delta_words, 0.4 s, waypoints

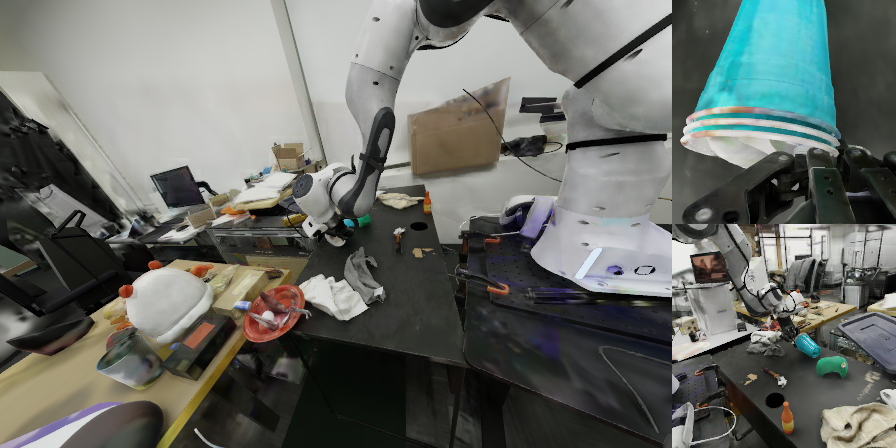R -57 406 648, 17 84 51, 93 4 -38, 8. Camera 463, -11 46 88, 97 22 0

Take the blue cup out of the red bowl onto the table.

R left 11 down 23 away 11 tipaway 1 ccw 1 close 8
